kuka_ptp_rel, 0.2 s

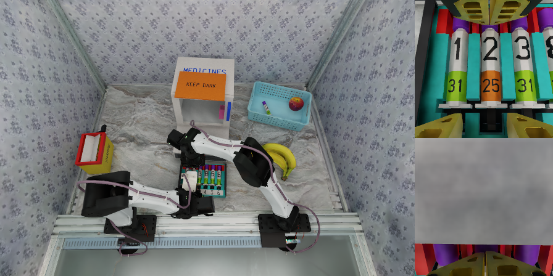R joints 57 128 101 -61 2 60, 243 59 41, 4 1 -100, -5 -100 -2, 0. L joints -86 91 38 -28 -45 -76, 145 69 45, 71 -3 -71, -5 -100 -1, 28. Camera -161 -1 978, 50 0 -86, -1 -100 0

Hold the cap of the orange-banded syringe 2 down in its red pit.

R: PTP_REL {A1 -0.05, A2 0.00, A3 0.12, A4 -0.12, A5 0.00, A6 -0.06}
L: PTP_REL {A1 -0.03, A2 0.06, A3 -0.07, A4 0.10, A5 -0.03, A6 -0.08}
L: GRIP(27.5)
